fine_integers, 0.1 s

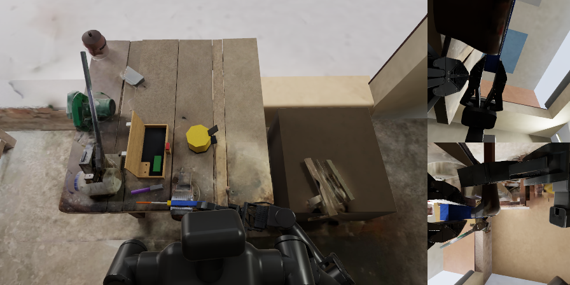R 231 44 148, 22 98 0, 1 0 100, 28. L 193 23 95, 85 -49 20, -53 -82 23, 0. Camera 17 -13 1265, 41 0 -91, -1 -100 0
23096,4392,14846,2517,21095,21105,2782,19258,2285,9521,16725,-2487,19216,0

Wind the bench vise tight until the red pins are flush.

23087,4382,14863,2516,21086,21138,0,19476,2798,5939,16567,-1888,18655,0
